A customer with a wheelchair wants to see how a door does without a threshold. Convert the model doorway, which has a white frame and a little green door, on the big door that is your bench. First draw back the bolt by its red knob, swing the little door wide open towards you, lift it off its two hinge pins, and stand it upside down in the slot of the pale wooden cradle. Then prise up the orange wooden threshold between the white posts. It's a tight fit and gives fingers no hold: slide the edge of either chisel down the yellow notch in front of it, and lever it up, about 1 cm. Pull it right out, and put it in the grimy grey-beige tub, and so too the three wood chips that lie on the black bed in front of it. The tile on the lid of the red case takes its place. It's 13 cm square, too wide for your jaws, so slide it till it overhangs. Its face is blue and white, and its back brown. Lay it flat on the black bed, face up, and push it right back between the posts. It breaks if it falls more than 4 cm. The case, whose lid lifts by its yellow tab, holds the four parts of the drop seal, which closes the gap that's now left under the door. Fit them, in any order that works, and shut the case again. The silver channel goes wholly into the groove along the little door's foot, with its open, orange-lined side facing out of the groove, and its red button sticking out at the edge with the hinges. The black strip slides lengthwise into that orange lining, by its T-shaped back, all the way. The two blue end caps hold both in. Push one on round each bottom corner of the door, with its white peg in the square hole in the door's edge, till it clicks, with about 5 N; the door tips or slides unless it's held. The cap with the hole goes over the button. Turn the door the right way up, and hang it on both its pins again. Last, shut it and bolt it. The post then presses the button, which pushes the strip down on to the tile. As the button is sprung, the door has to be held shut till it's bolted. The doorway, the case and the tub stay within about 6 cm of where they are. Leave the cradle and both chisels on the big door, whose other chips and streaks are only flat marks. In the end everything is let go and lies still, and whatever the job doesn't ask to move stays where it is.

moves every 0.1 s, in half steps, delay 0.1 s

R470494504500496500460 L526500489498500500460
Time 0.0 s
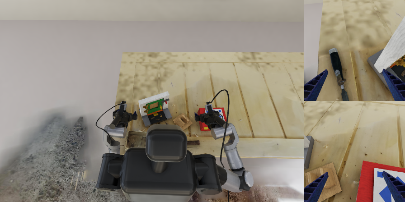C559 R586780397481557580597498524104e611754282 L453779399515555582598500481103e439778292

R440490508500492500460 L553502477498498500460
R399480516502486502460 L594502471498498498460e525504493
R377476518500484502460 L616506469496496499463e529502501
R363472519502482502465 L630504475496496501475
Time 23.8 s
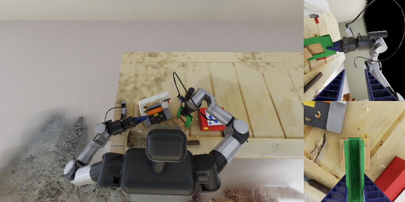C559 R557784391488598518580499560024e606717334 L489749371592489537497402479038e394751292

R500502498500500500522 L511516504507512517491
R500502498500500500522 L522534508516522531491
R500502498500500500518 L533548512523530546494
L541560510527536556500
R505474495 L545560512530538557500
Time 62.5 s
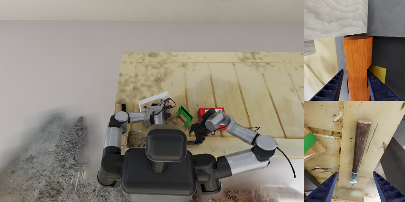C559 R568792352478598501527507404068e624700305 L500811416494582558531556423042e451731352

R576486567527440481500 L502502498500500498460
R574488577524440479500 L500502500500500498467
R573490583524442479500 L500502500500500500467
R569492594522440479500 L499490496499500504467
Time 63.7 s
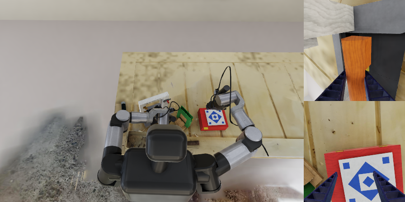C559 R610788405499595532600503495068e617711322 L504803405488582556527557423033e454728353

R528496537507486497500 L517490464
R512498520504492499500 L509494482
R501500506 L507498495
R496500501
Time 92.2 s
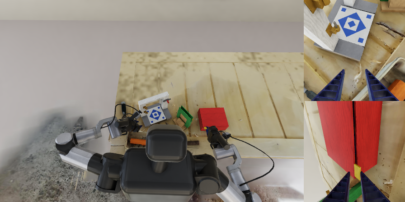C559 R596795371499566575500575434021e612742254 L475792378550575543565500424040e387720316

R499422529489498498500
R497416539487498498500
R499408557487498498494e551460606
R499408569485498499494e547450625
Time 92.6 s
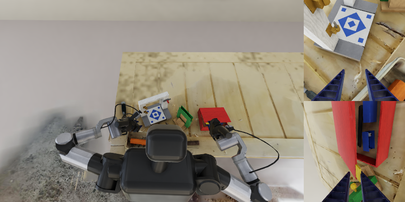C559 R596783377498573569500569427020e620734266 L475792378550575543565500424040e387720316

R501414587483500497500
R502424595483500497500
R503442599483500497506
R504456603481500498506
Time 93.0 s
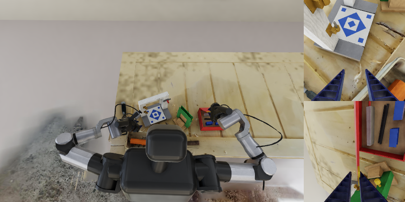C559 R595767393498581559501559419017e626722293 L475792378550575543565500424040e387720316

R501472598482500500509
R496482593486500501506
R497496580486500501500
R498500574488502500500
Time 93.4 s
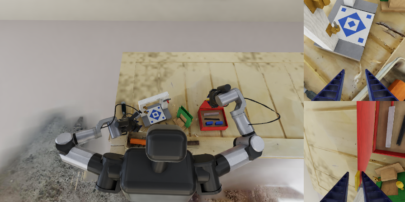C559 R595763414499588547502547412026e616718321 L475792378550575543565500424040e387720316

R500504561490502500507
R499506549490500500507
R500508541490500500500
R499506535492502500500
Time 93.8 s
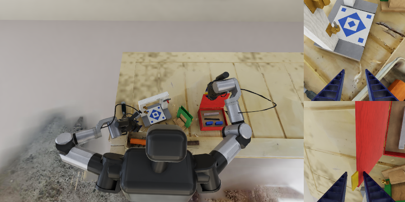C559 R595764424499591541502541409032e607717333 L475792378550575543565500424040e387720316

R500504518
R501500506
hold
hold
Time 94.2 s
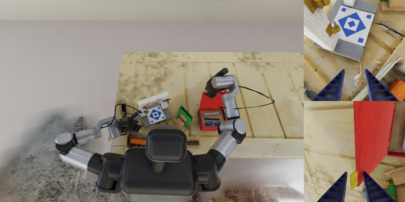C559 R595765427500592538501538408032e602715338 L475792378550575543565500424040e387720316

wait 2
R500476490
R500454480
R503450475
R504462469498498500500
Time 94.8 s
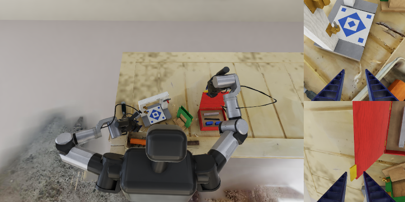C559 R595758424500592538501538408032e604713336 L475792378550575543565500424040e387720316

R515500454490496500500
R524530446486498501500
R535574440482498500500
R539600441479496498500
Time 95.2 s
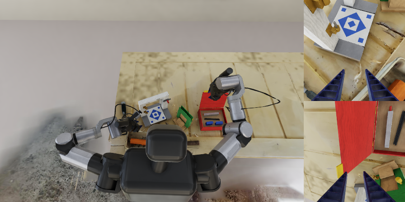C559 R599763414499595530504530405032e608714333 L475792378550575543565500424040e387720316

R540616445479498498492e518528476
R537616452482498500492e511528482
R534604457484498499495
R526592464485500499500
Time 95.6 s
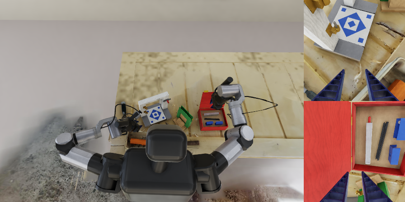C559 R606783405499598519506519402026e610719329 L475792378550575543565500424040e387720316

R518564476490500500500
R513546481494500499500
R506522491
R501512494
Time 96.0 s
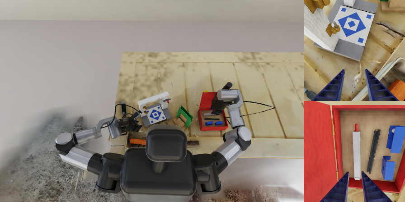C559 R609794401500599513507513401025e610724329 L475792378550575543565500424040e387720316

hold
hold
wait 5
R514500499498500502504
R529502501
